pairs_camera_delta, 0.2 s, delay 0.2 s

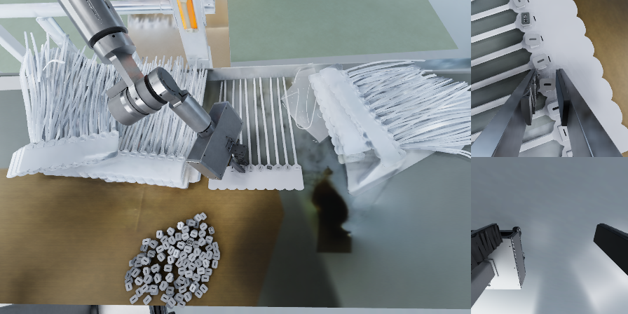R 47 677 180, 2 41 91, 33 86 -39, 96. L 17 24 581, 48 51 71, -33 86 -39, 17. Camera 556, -1 -42 -91

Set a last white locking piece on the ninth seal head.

L: position x=-2 y=-3 z=-5 rotation rx=+0.0 ry=+0.0 rz=-0.1 grip=+13
